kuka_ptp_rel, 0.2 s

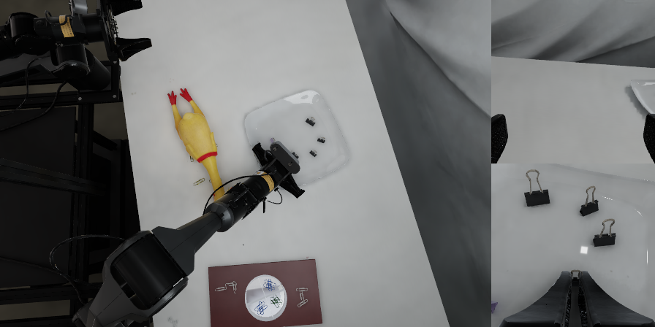R joints 29 129 -67 0 -20 0, 472 -31 26, 71 40 -58, 49 -87 0, 6. L joints 11 1 -1 -3 17 0, 182 309 196, 98 5 -18, 6 -100 5, 100. Camera 319 -160 757, 4 19 -98, 98 -21 0

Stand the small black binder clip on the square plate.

R: PTP_REL {A1 0.04, A2 -0.11, A3 0.19, A4 0.20, A5 -0.16, A6 -0.09}
R: GRIP(22.4)
L: GRIP(99.8)
